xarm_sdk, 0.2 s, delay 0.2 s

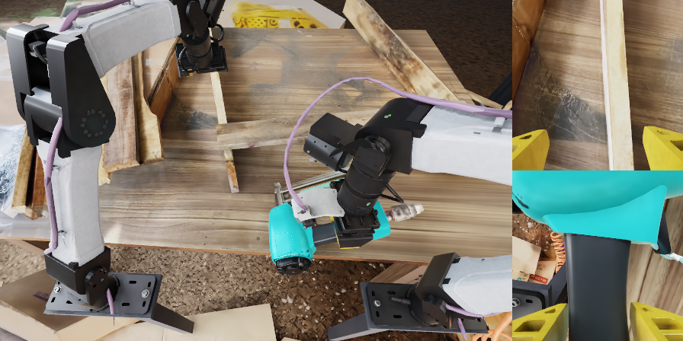R 114 -151 103, -11 5 -99, 99 12 -10, 41. L 516 162 180, 58 14 -80, 22 -97 -1, 64. Camera -91 -9 565, 59 4 -81, 4 -100 -2
right.set_servo_cartesian([114.1, -150.7, 103.1, -174.1, -3.6, 96.7])
right.set_gripper_position(366)
left.set_servo_cartesian([515.5, 161.9, 180.3, -179.2, -36.7, 12.4])
left.set_gripper_position(578)

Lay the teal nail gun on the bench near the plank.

right.set_servo_cartesian([139.2, -118.8, 65.2, -179.1, -9.3, 99.7])
right.set_gripper_position(0)
left.set_servo_cartesian([515.5, 162.0, 180.2, -179.1, -36.6, 12.4])
left.set_gripper_position(582)
